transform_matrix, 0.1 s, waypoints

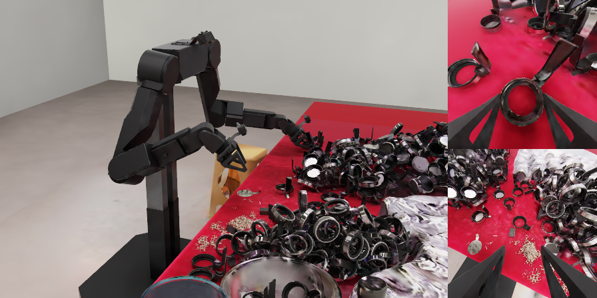R 449 -251 209, 69 27 -67, 36 -93 0, 60. L 511 531 34, 72 26 -64, 34 -94 -1, 72. Base. Camera 950 -1727 835, -34 88 -34, 93 36 0
right matrix: 0.627 0.361 0.690 0.449 0.244 -0.933 0.266 -0.251 0.739 0.002 -0.673 0.209; gripper: 0.060
left matrix: 0.607 0.338 0.719 0.511 0.214 -0.941 0.262 0.531 0.765 -0.005 -0.644 0.034; gripper: 0.072
base: 0.000 0.000 0.000

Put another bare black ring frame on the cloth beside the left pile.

right matrix: 0.627 0.360 0.691 0.450 0.242 -0.933 0.266 -0.251 0.741 0.001 -0.672 0.208
left matrix: 0.589 0.338 0.734 0.515 0.205 -0.941 0.269 0.533 0.782 -0.007 -0.624 0.038; gripper: 0.031
base: -0.001 0.000 -0.001
